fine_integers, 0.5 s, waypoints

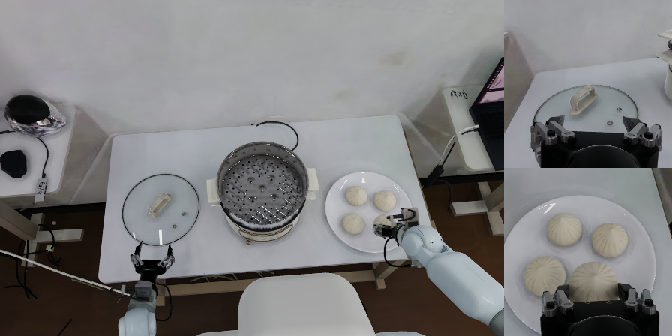R 439 -440 84, 50 -1 -86, -1 -100 0, 69. L 433 328 113, 92 -4 -40, -9 -99 -12, 90. Camera 0 18 1390, 47 -2 -88, -8 -100 -2
43898,-43965,8387,30293,-63,8156,6852,43262,32755,11330,-25741,2276,-16950,8980

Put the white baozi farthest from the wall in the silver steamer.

50611,-31290,22350,30271,-63,8173,6099,43262,32755,11330,-25741,2276,-16950,8980
